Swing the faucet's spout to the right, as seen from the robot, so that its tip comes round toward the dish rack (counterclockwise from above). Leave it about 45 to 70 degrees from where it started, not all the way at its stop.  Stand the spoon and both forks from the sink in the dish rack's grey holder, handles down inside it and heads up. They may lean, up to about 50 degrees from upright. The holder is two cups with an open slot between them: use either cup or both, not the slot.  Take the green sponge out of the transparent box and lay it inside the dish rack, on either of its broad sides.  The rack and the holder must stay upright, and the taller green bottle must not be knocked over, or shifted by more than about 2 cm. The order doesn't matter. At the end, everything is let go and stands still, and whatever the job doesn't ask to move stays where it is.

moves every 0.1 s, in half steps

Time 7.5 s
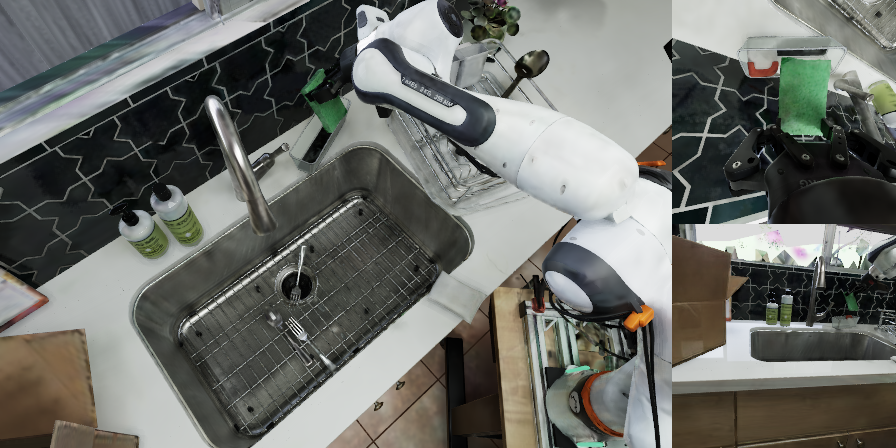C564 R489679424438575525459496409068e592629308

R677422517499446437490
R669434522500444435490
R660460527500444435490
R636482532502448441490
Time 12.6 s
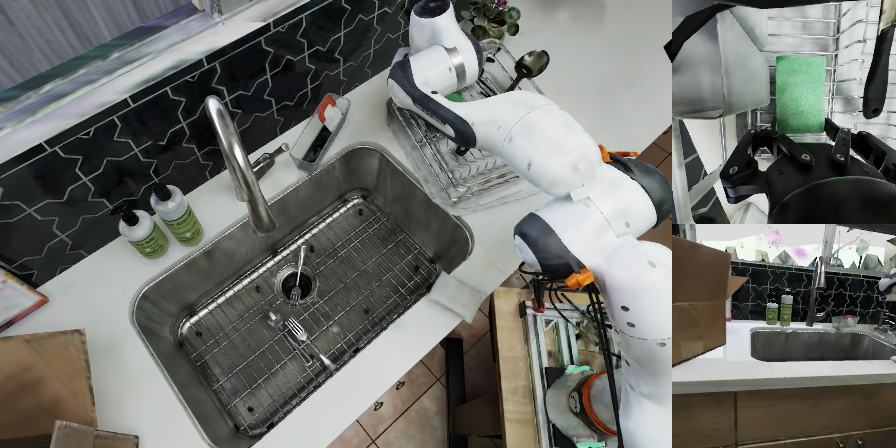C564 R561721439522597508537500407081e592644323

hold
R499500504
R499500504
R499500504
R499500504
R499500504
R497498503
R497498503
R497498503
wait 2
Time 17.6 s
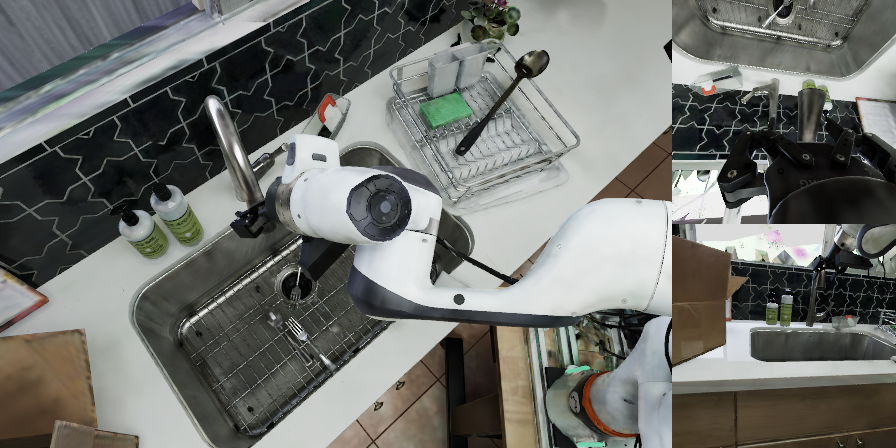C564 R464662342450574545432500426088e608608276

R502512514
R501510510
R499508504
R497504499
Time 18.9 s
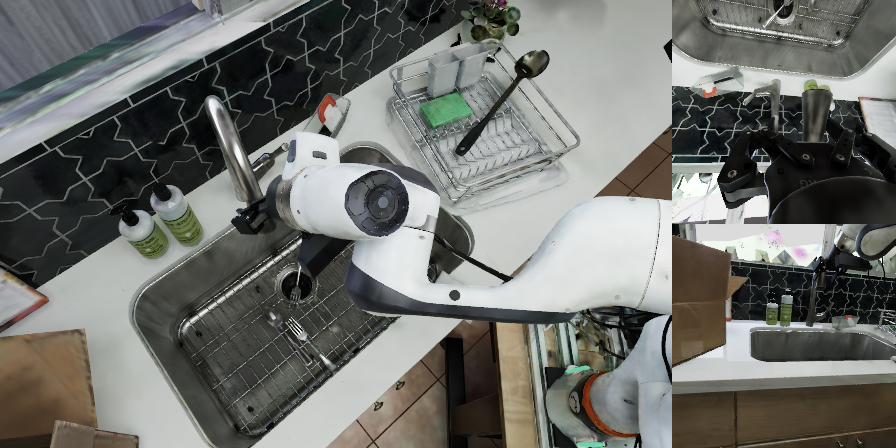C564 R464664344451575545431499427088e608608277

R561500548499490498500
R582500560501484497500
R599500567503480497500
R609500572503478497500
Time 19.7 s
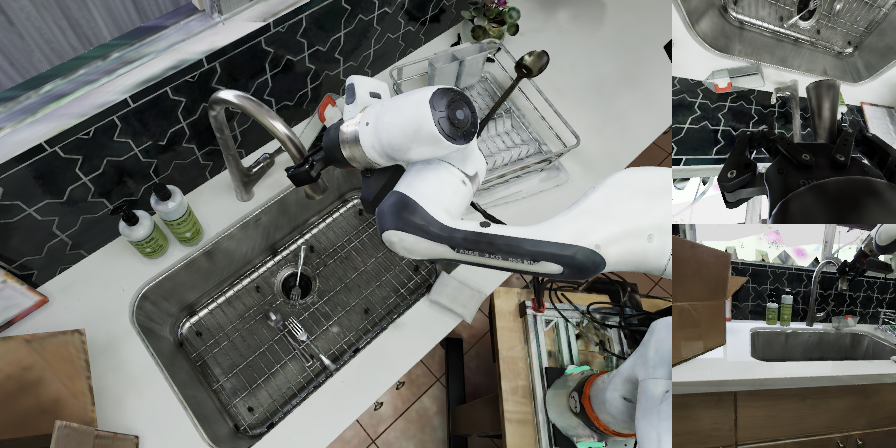C564 R483663366444575536443497418088e616606279

R570504583506474498500
R561504586505474496500
R547506588505474496500
R535506592505474494500
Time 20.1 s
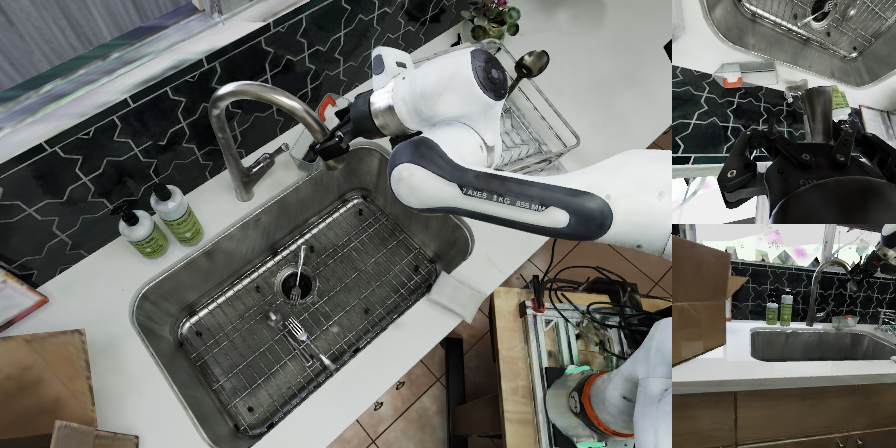C564 R491663378440574532450497413088e617606280

R521506579503476495500
R512506570503480495500
R504504545503484495500
R500504525503488495500
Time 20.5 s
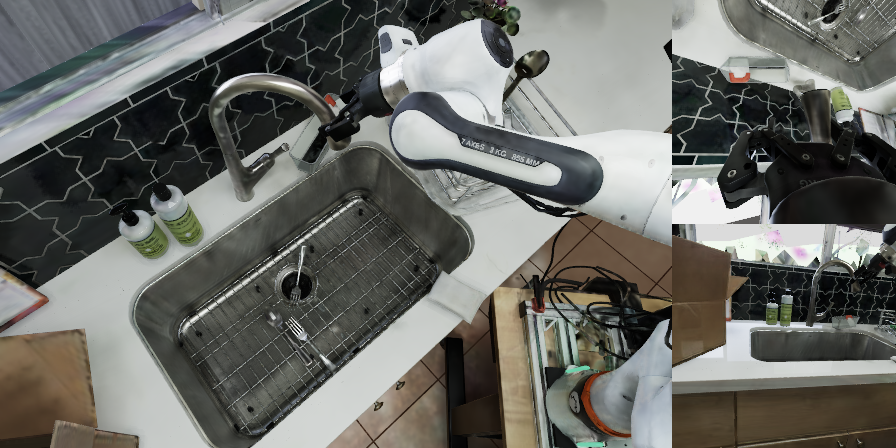C564 R494664388438574528457498410088e613608284

R497504509503490495500
R499504503501492496500
R501502502501492496500
R502502499501492496500
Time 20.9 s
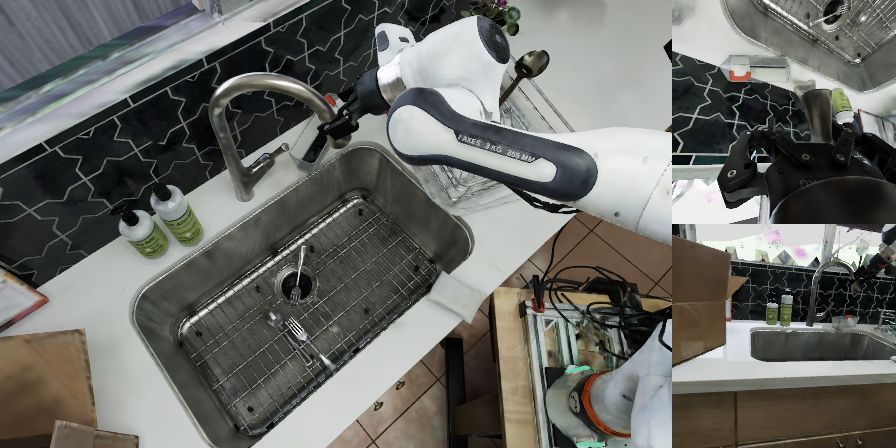C564 R493664390439574527459499409088e612608285

R503500501501494497500
hold
hold
hold
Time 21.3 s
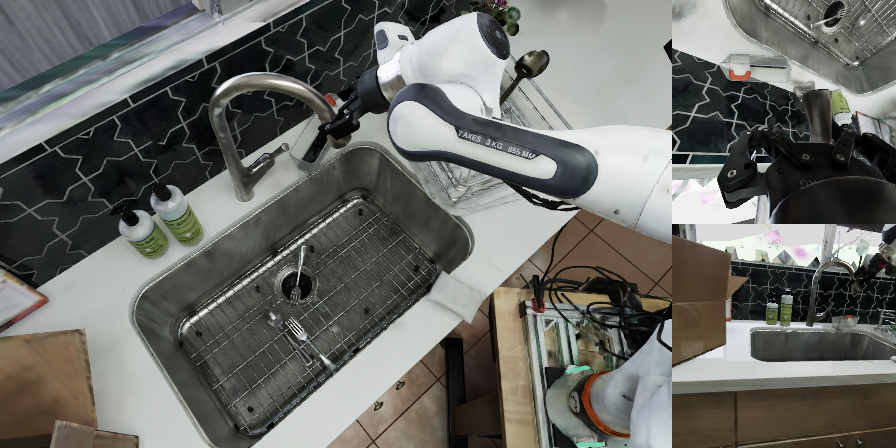C564 R493664390439575526461500408088e612609286

hold
hold
hold
R515482489
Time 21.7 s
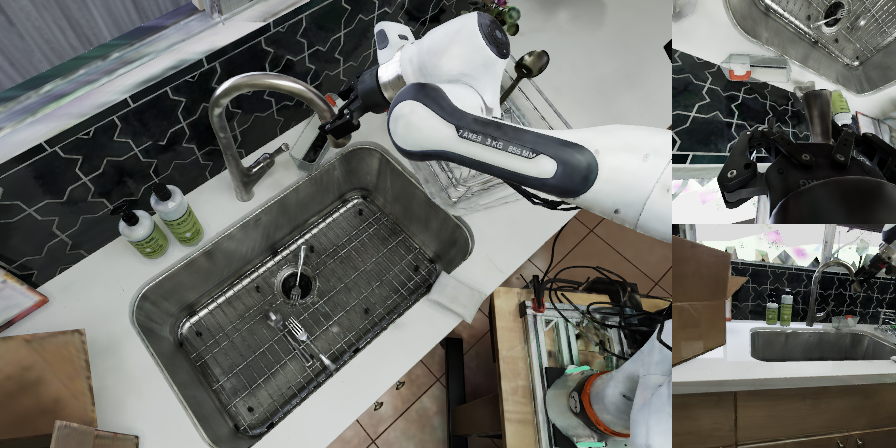C564 R494664390439575526461500408088e612608285

R531462478
R555436455499498498500
R576416434498496494500
R575464401498478480500
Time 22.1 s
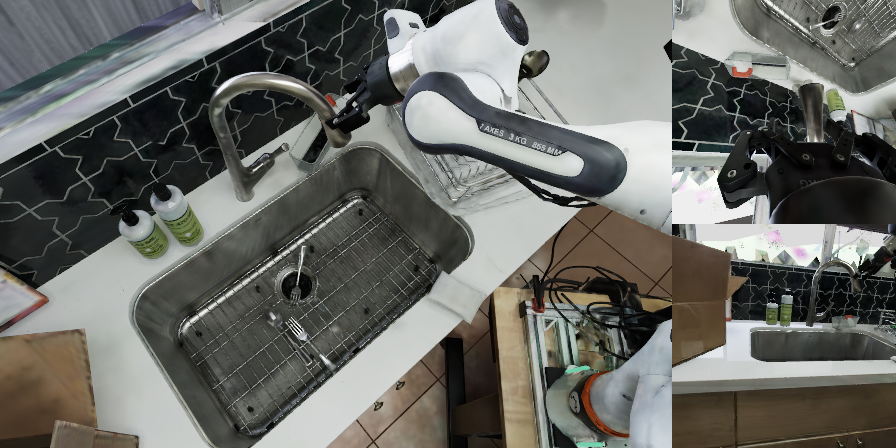C564 R498656387439575524464501407088e616607283

R567522374495464466500
R553584362496450455500
R536620361498440448500
R526636364501436445500
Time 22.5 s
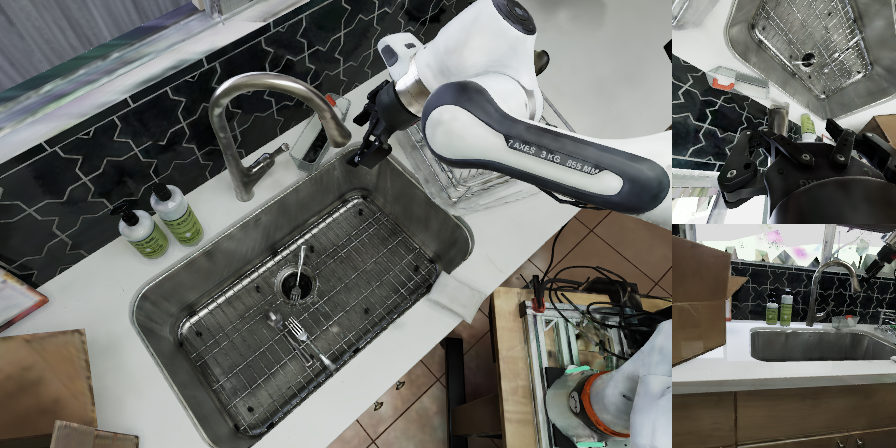C564 R505665368452587507490503401088e621605279

R522638369503434444500
R511640383508432447460
R501642399511430450460
R483654421518428452460
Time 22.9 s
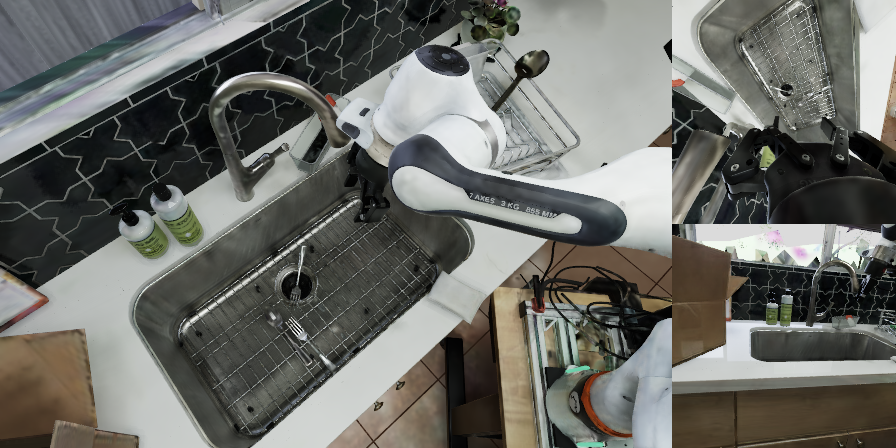C564 R506683351473596496522502403075e617606279

R467664437526426456460
R447672458532422461462
R431674474537420465472
R414672487539420471482
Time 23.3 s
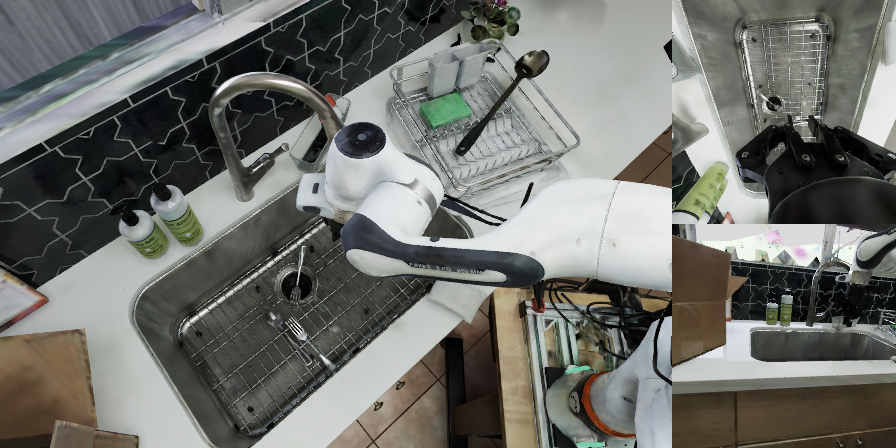C564 R500711341498600503563504423030e602612282

R405672492542418474492
R400670494540418475500
R397670493541416477500
R399666499537422478500
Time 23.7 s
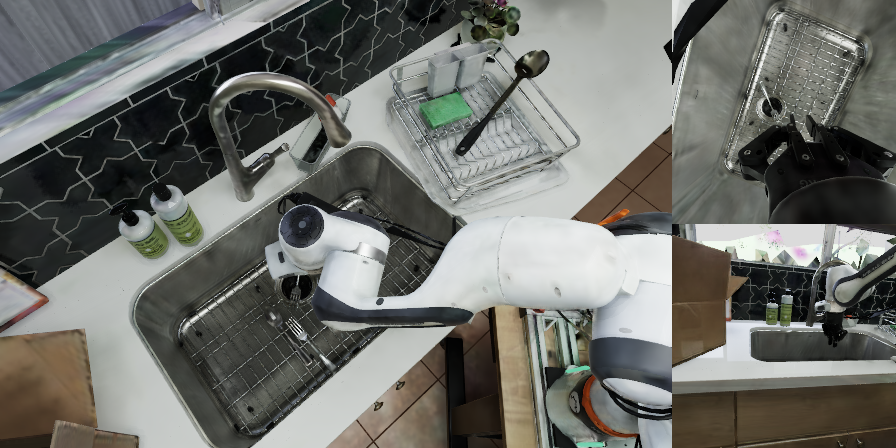C564 R489738338508597522590503456026e585623284

R400662502536428480500
R413646517527446487500
R423632529523460493500
R435614546516476499500
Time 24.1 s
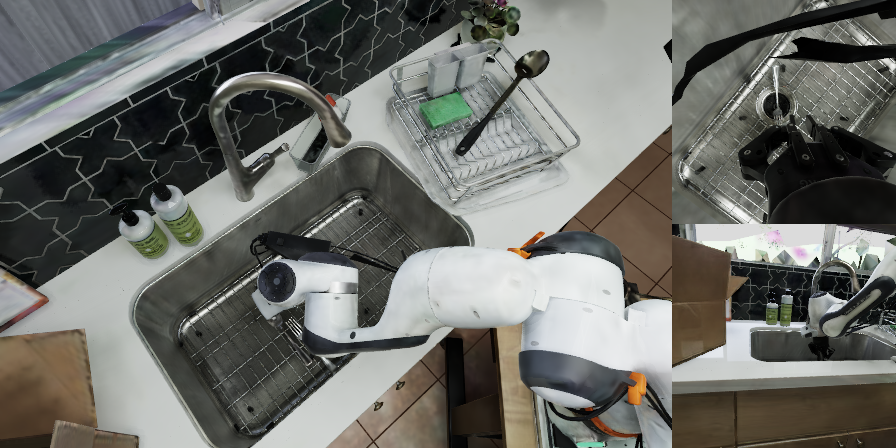C564 R481761339510594534598497480026e571638285

R444604554513484502500
R450582547510490505500
R454564540508492506500
R460536525508494506500
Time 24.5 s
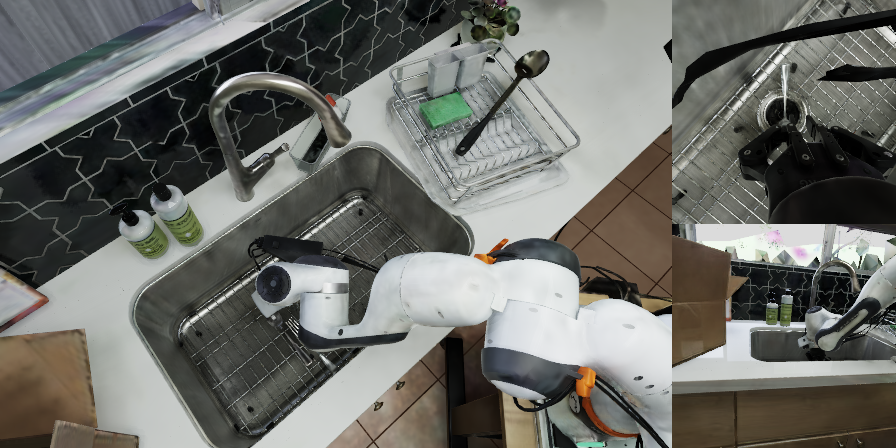C564 R478775345510593536598496483026e565649288

R464514513508494506500
R470498503508494506500
R474492498506494506500
R478490497506494506500
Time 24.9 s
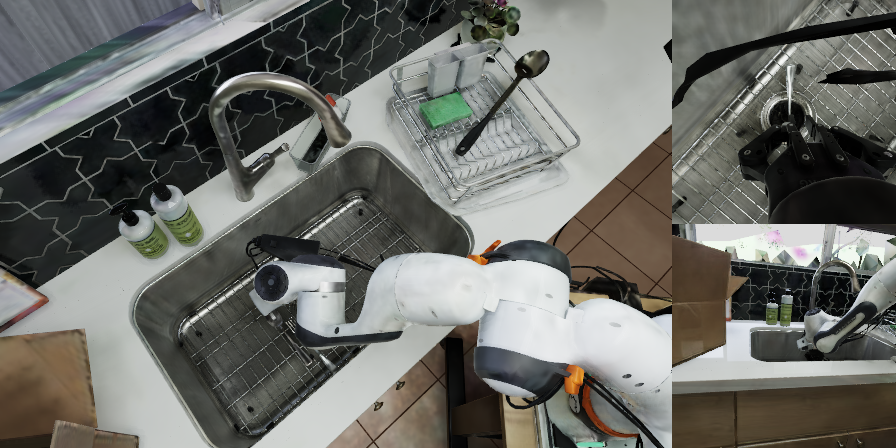C564 R476777347509593536599497483026e564652289

R480492498506494506500
R486494496506494505500
R492496496505498503500
hold
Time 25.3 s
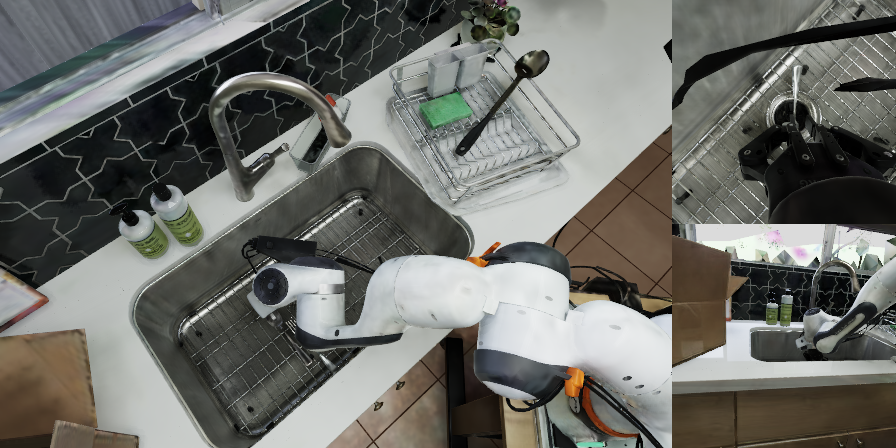C564 R473776347506592538599499486026e564652288

hold
R504502501
R504502501
R506502500
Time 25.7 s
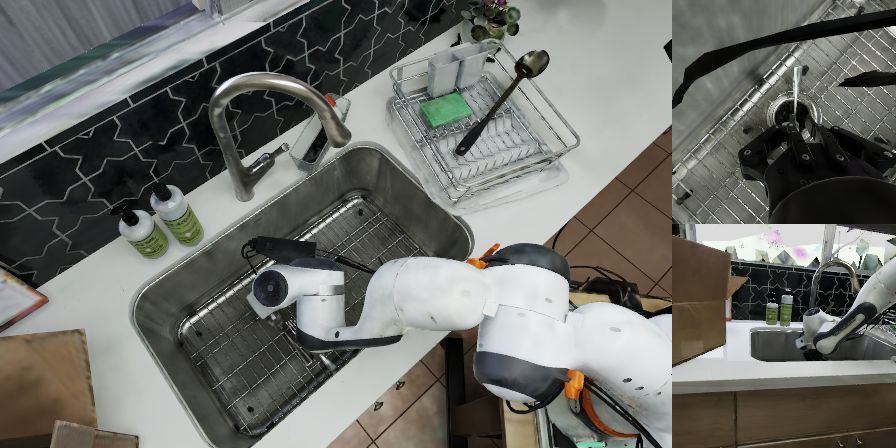C564 R473776347506592539599499486026e564652288

R504502499
hold
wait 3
R500514506
R499530515
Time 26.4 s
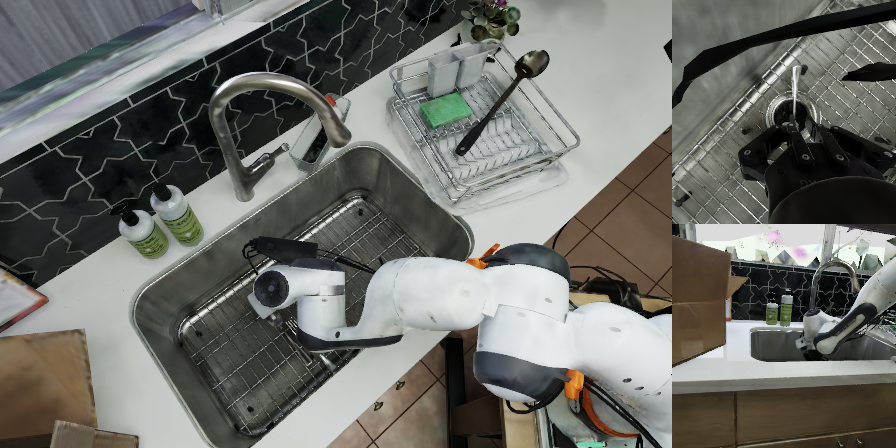C564 R474776347506592539599499485026e563652288

R498544521500498500500
R496554528
R492552528
R488544527
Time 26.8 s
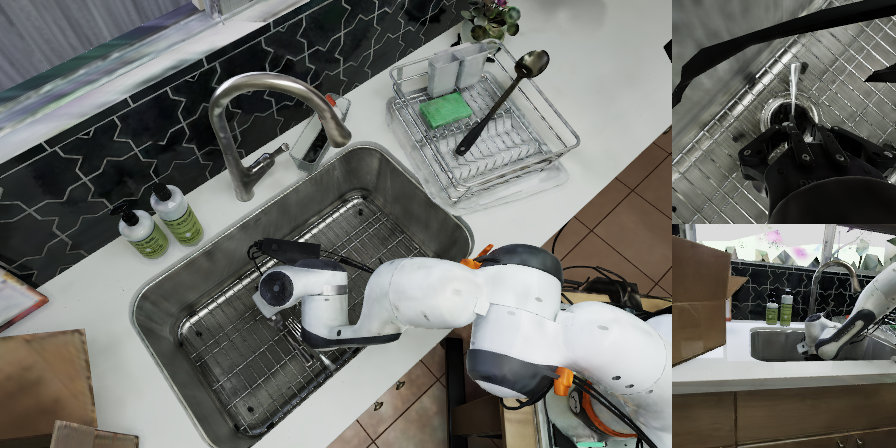C564 R476783349507592539599499485026e562656289

R484536524
R484532522
R486526517
R488522514
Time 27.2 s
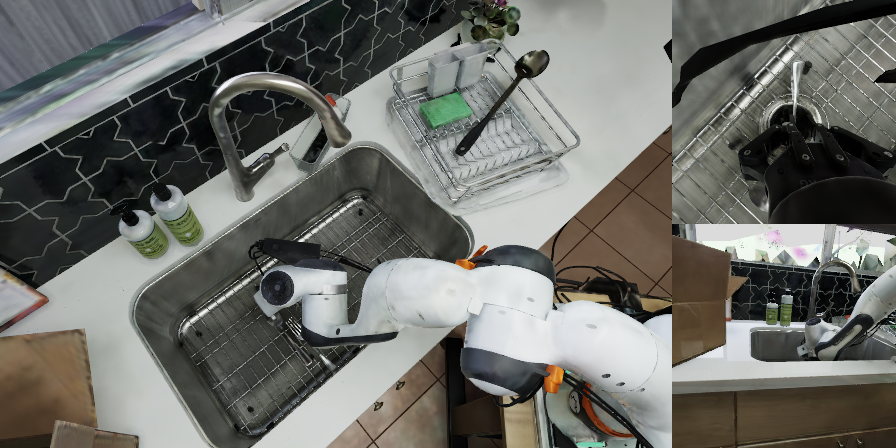C564 R475787350507592539599499485026e562659290

R487514512
R487506511
R487502511
R488502510
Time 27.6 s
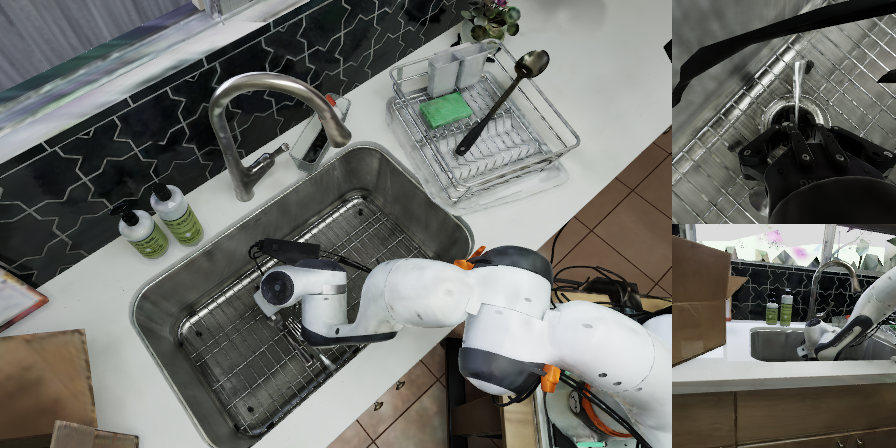C564 R475787351506592539599500485026e561660290

R490504509
R495504506
R496504501
hold
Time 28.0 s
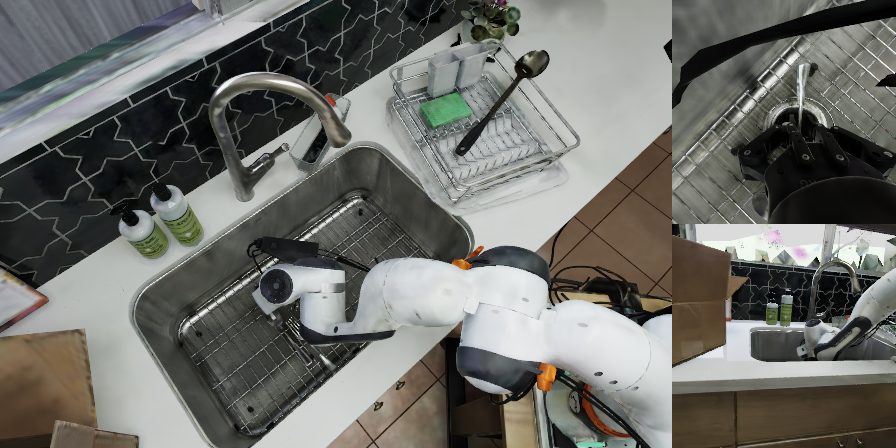C564 R474788352505592540599500486026e561662291

hold
R503498495
R505498496
R505498496
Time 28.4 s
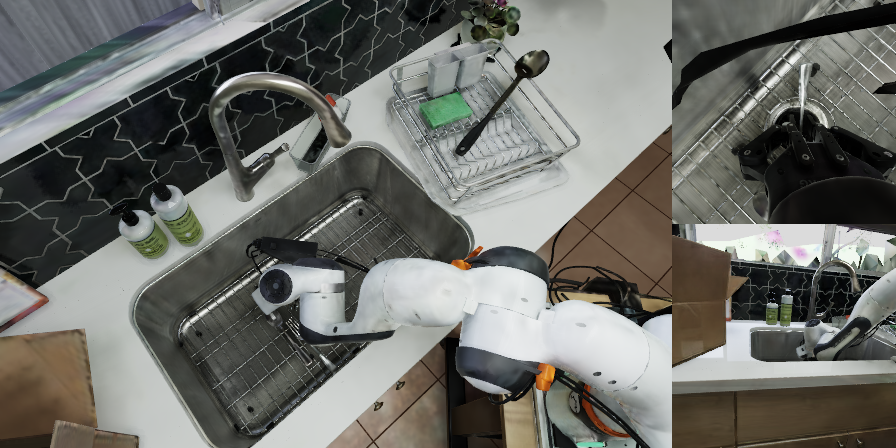C564 R473788353505592540599500487026e561662291

R505498496
R505498496
R503498497
R503498497
R501496497
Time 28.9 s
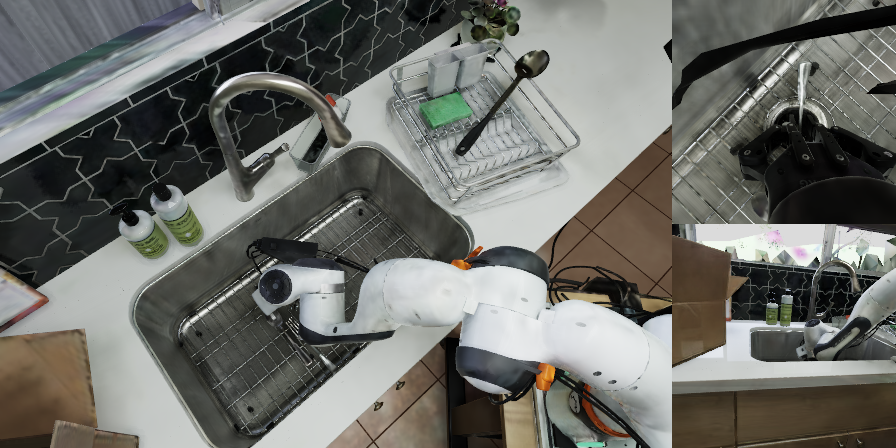C564 R473788352506592539599499486026e561662291

R501496497
R501496497
R501496497
R501496497
R502496499
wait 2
R502500499500500500474
R504502499500500500474
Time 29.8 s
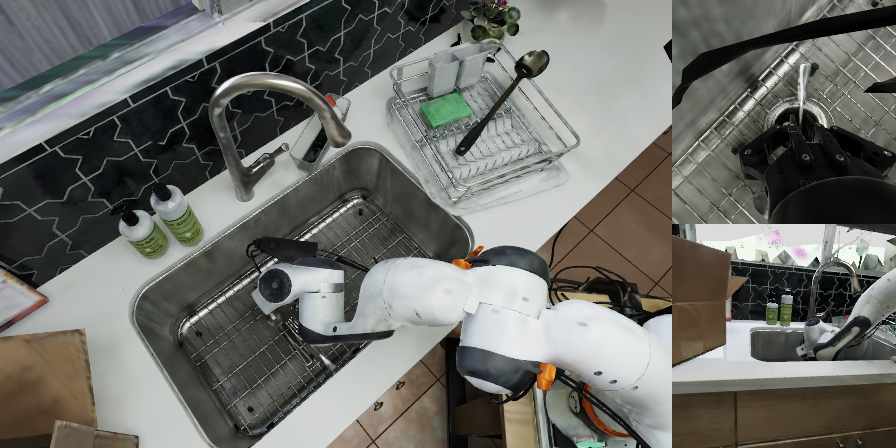C564 R473788352506592539599499486018e561662291

R504502499500500500477
R504502499500500500487
R504502499500500500495
R504502499500500500495
R504502499500500500495
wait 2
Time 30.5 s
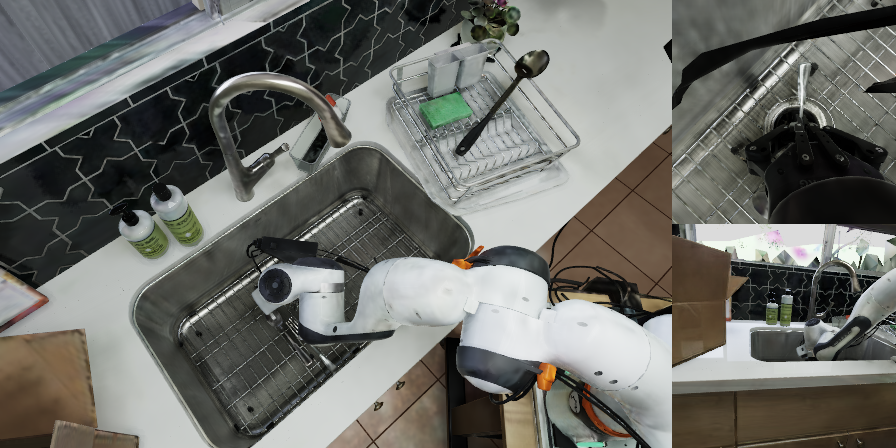C564 R474788352506592539599499486005e561662291

hold
hold
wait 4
R499490511504498501495
R500480521508498499495
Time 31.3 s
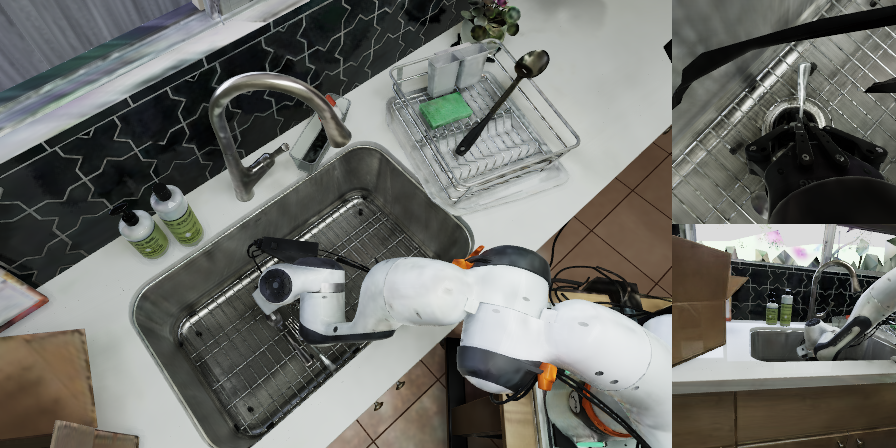C564 R474788352506592539599499486005e561661291

R503474535510498499495
R502466547512498498495
R502454547513498500495
R503444543512498498495
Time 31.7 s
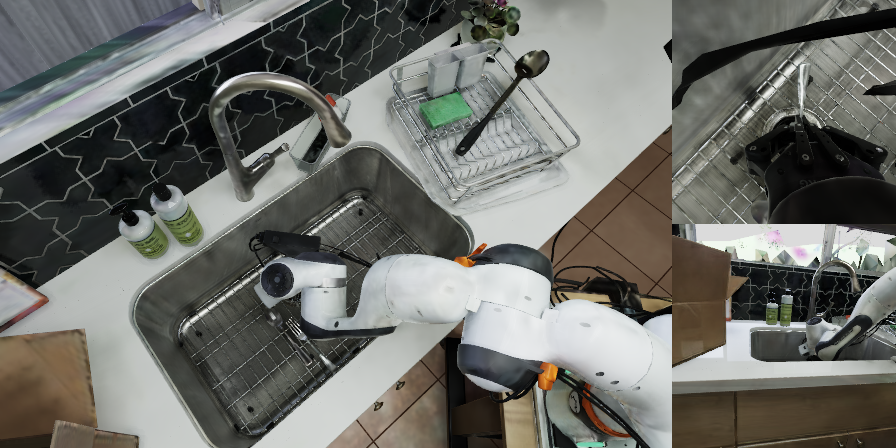C564 R475786356507591541599499485005e561661291

R507424529510496499495
R512408517508496498495
R516410510508496498495
R518416505506498498495
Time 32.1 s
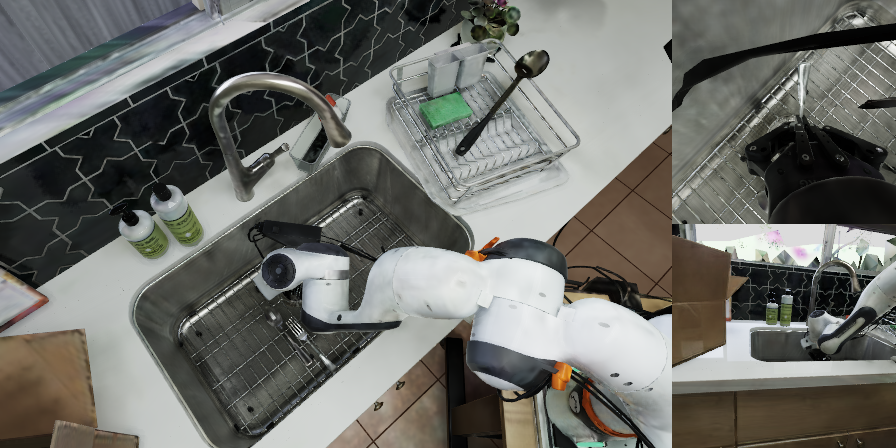C564 R476775359505590543599501486005e564654291

R518440503505498496495
R516462503506498494495
R512478505506498494495
R506484506507498496495
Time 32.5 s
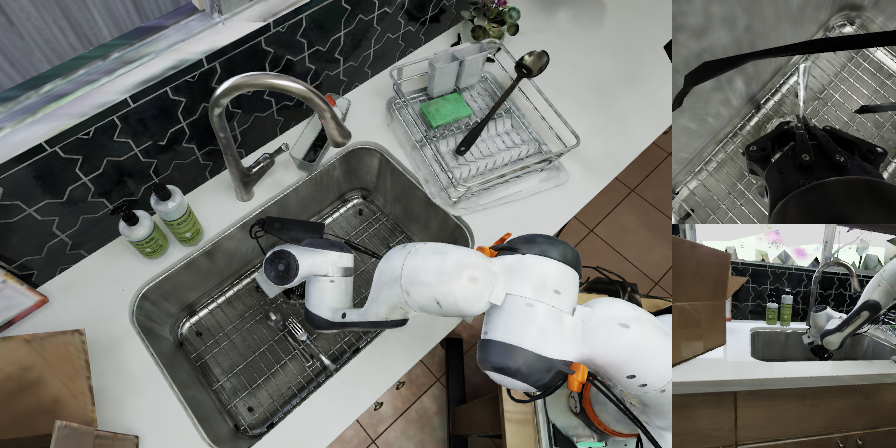C564 R477771359506590542599501486005e566649290

R503486510507498496495
R501484510507498496495
R499484509506500498495
R498486507
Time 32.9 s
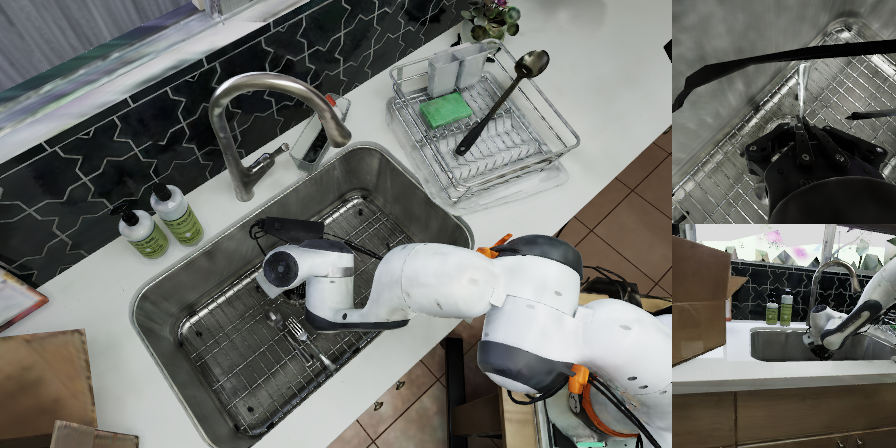C564 R478770359506589544599499487005e566649290

R497492503
hold
hold
hold
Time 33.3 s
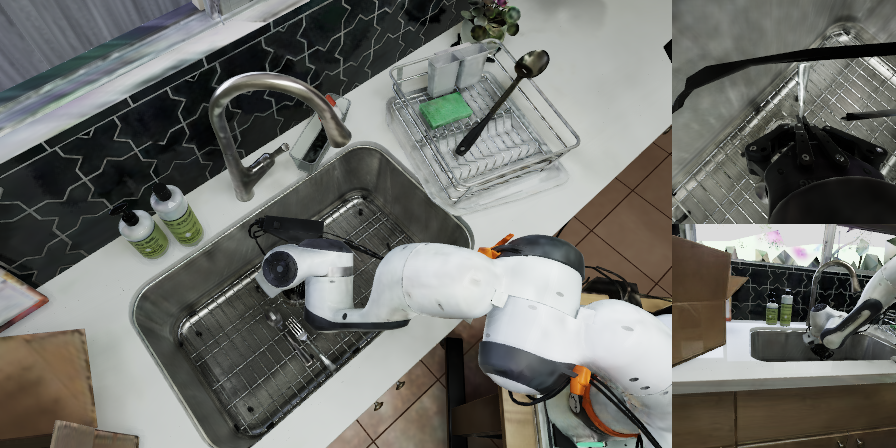C564 R478769360507589545599499487005e566649289

hold
hold
R498504501
hold
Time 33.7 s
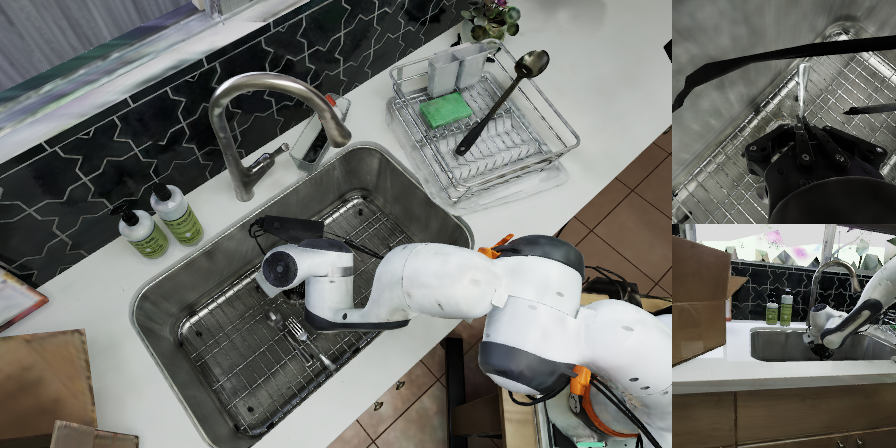C564 R478769360507589545599500486005e566649289

R498504501
R498504501
R498504501
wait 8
R503474501
R506450500
